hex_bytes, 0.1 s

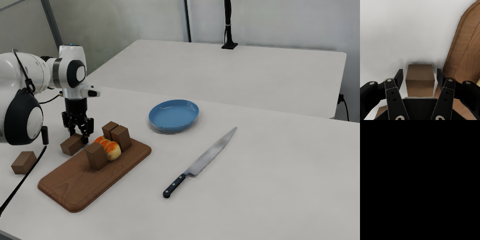R -465 717 999, -15 96 -23, 84 1 -54, 64. Camera 738, -7 56 83, 99 12 0

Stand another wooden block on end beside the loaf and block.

7FC804806800800800432
